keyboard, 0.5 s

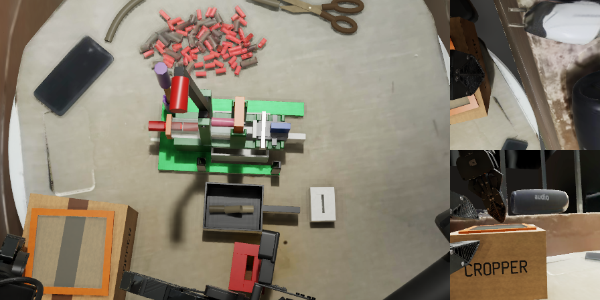R -135 891 -11, -96 9 27, 9 100 -3, 30. L -307 871 40, -19 91 36, 32 -29 90, 0. Camera 1005, 0 98 21, 100 0 0

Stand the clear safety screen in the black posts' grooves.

R> a5 w2 L> d29 s1
